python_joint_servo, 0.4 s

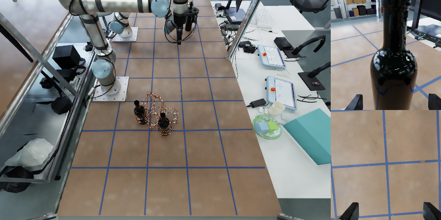R joints 91 -89 89 -94 -92 5, 520 -234 339, 4 -2 -100, -6 -100 2, 88. L joints -94 -131 -109 14 144 -41, 659 425 122, 44 78 -43, 87 -49 0, 88. Camera 441 -1060 896, -1 49 -87, 100 0 -1
right.servo_j([1.584, -1.546, 1.560, -1.647, -1.602, 0.085])
right.gripper.move(0.088)
left.servo_j([-1.633, -2.281, -1.903, 0.251, 2.507, -0.710])
left.gripper.move(0.088)

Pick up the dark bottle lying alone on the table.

left.servo_j([-1.591, -2.321, -1.873, 0.300, 2.477, -0.663])
